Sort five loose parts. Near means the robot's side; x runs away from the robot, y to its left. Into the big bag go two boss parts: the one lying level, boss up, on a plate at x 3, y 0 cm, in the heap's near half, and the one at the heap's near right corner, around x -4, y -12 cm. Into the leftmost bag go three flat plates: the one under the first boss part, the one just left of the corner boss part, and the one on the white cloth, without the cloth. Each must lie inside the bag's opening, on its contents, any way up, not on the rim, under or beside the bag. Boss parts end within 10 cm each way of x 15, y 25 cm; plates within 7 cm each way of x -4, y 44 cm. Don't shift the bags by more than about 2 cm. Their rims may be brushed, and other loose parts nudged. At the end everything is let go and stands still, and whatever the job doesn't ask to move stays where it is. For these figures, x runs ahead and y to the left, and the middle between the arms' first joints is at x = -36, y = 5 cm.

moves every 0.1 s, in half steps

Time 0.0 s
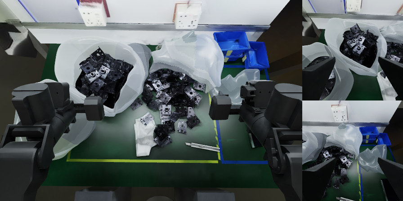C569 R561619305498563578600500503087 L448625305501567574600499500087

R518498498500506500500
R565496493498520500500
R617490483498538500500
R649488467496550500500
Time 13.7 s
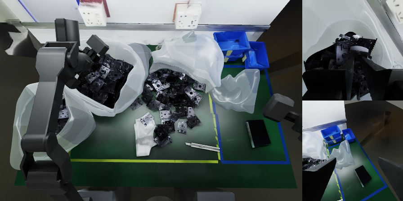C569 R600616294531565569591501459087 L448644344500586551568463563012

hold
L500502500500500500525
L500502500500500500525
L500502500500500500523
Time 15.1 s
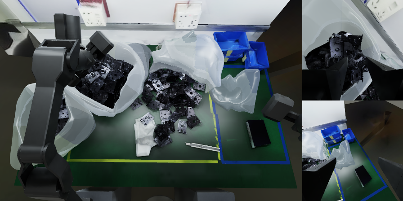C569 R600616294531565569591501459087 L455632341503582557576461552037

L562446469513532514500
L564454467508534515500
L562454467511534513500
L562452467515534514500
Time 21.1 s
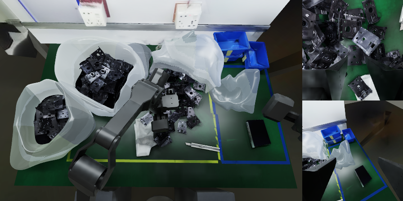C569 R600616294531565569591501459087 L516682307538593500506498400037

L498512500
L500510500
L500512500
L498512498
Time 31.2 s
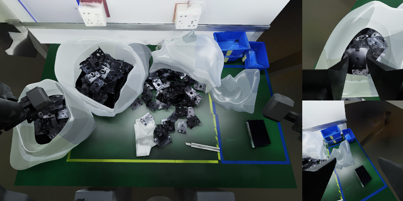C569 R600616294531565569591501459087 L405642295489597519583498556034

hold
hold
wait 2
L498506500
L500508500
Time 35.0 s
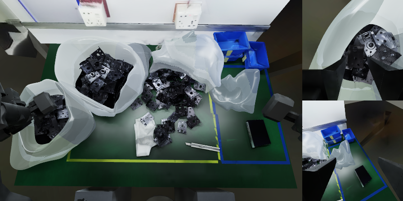C569 R600616294531565569591501459087 L404651294489597520583498556043

hold
hold
L500480498
L500460500
L519434492510504501522
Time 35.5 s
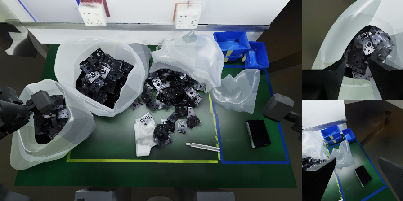C569 R600616294531565569591501459087 L405646294489597520583498555049

L538422482516508502522
L562420471522510501510
L575424464526512501500
L581432461528514499500
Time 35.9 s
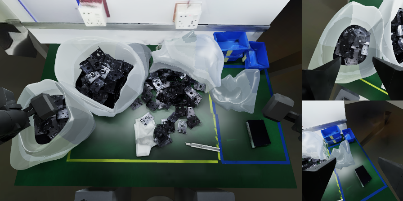C569 R600616294531565569591501459087 L417631289491593535587490548064

L581434459526514499500
L583436459526514501500
L585436458528512501500
L583436457528512499500
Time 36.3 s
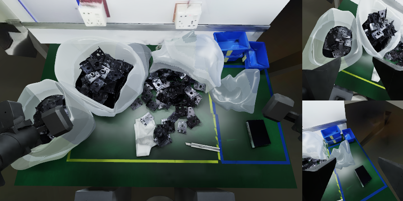C569 R600616294531565569591501459087 L434619281495585553591482536064

L583436457528514499500
L566448465522512501500
L549462474516508500500
L524480487508502499500
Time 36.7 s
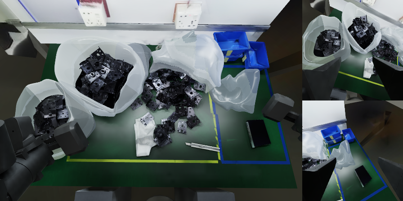C569 R600616294531565569591501459087 L447610275499577564594478527064

L507492495
hold
hold
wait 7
L501502506
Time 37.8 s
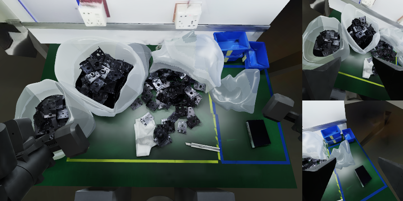C569 R600616294531565569591501459087 L447610275499576565594478527064

L509512523494496497500
L523530545487492492500
L537550565479488490500
L551568578473486489500
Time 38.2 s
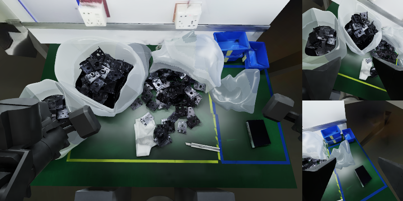C569 R600616294531565569591501459087 L452617285499583556591477535064

L569584584471484491500
L587602583470482495500
L600616572472480501500
L610628559475478507500
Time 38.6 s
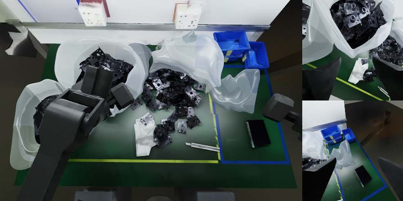C569 R600616294531565569591501459087 L470638300494592538585484550064

L614634541479478510500
L614636521482480512500
L604628504488482515500
L589616492492486515500
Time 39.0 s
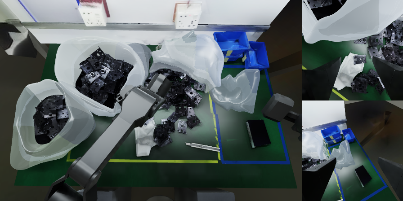C569 R600616294531565569591501459087 L491664304481594527579499562064

L572600486496488514500
L552576484499492510500
L529546489499494506500
L509518495
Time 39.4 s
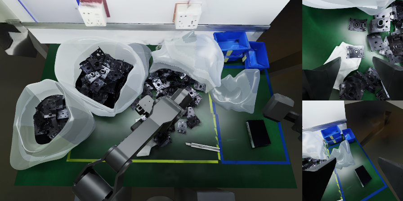C569 R600616294531565569591501459087 L501677301473593525575504565064

hold
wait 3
L500502502
L496506504
L496506504
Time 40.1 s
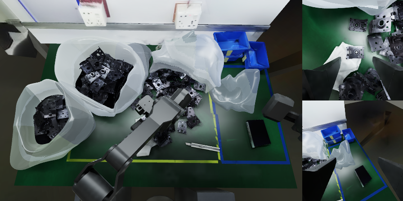C569 R600616294531565569591501459087 L500678302473593525575504566064

L496508504
L495508505
L496508504
L496506502
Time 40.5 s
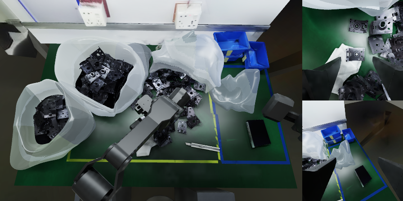C569 R600616294531565569591501459087 L499679302473593525575504566064

L496508502
L496510504
L496508504
L496508502500498500500
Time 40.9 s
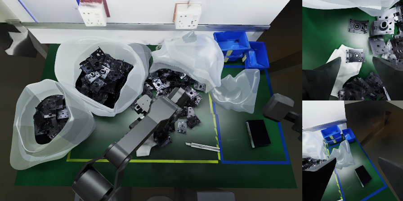C569 R600616294531565569591501459087 L499680303473593525575504566064

L496510504
L496508504
L498508502
L498510500
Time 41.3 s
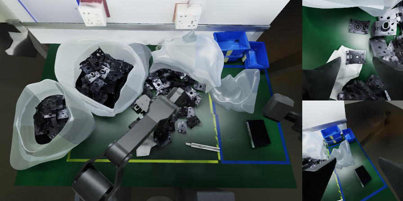C569 R600616294531565569591501459087 L498681304473593525574504567064

L500512500
L498512502
L498510500
L498508500
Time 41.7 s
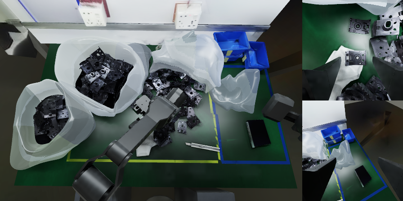C569 R600616294531565569591501459087 L498683304473593525574504567064

L498510500
L500510500
L500512498
L500508500
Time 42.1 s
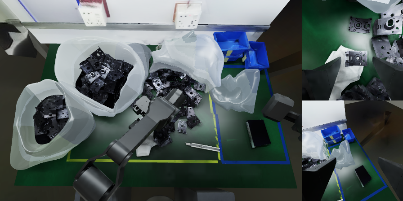C569 R600616294531565569591501459087 L498685304473593525574504567064

L500508500
L500510500
L500512498
L500510498
